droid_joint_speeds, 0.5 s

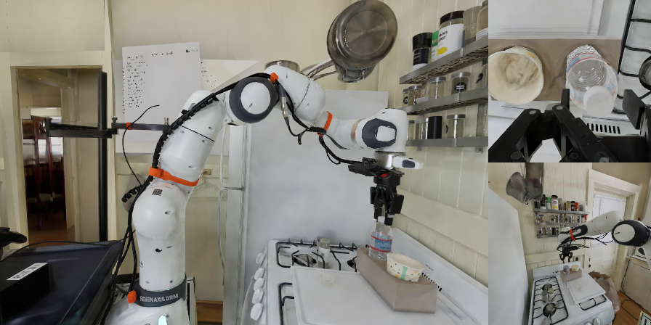R joints -1 22 4 -88 -1 110 15, 671 23 261, 0 -1 -100, 22 98 -1, 55. Camera 65 -615 491, 22 97 -9, 98 -21 4

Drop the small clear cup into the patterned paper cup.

[-0.02, -0.40, 0.00, -0.46, 0.02, 0.06, -0.01, 0.00]
